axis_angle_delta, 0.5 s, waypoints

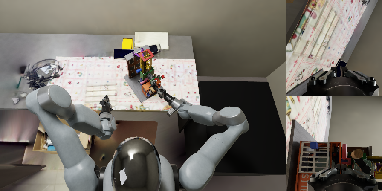R 594 -89 120, 69 72 1, -1 -1 100, 3. L 493 208 170, 87 10 -48, 40 43 81, 12. Camera -1 -19 1221, 43 -1 -90, -2 -100 0

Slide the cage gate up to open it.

right position: -0.5 -0.4 0.0; rotation: 0.56 -0.72 0.41 0.1; gripper: 1.8
left position: 0.0 0.0 0.0; rotation: -0.99 0.12 0.04 0.1; gripper: 1.2
